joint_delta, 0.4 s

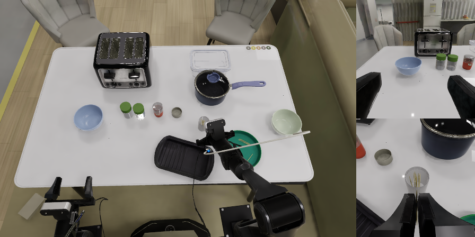R joints 9 89 -37 2 -10 -2, 385 -206 108, 77 17 -62, 22 -97 0, 1. L joints -4 1 3 0 5 2, 186 296 185, 100 -1 -7, -1 -100 -5, 82. Camera 5 -46 975, 45 -3 -89, -6 -100 1

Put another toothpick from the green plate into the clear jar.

R497503487495460506499
